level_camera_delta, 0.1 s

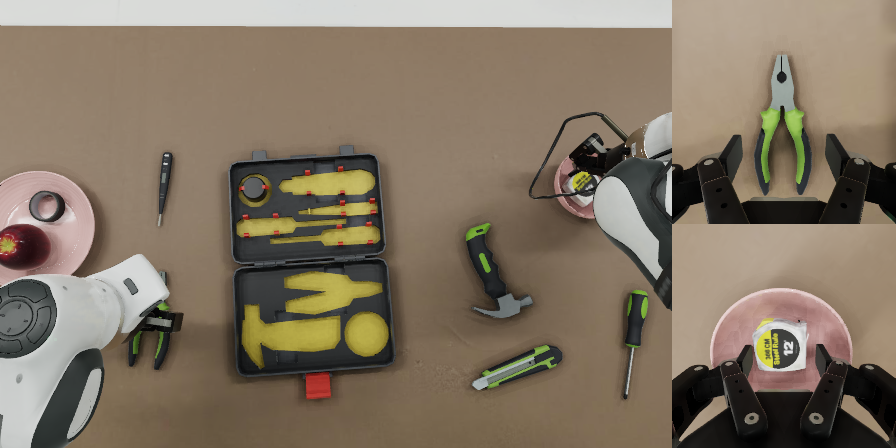R 441 825 199, 0 100 1, 64 1 -77, 65. L -276 817 -11, 0 100 0, 99 0 -15, 72. Camera 869, 2 99 16, 100 -2 0

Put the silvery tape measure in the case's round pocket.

R501513506500500499499 L500500500500500500499
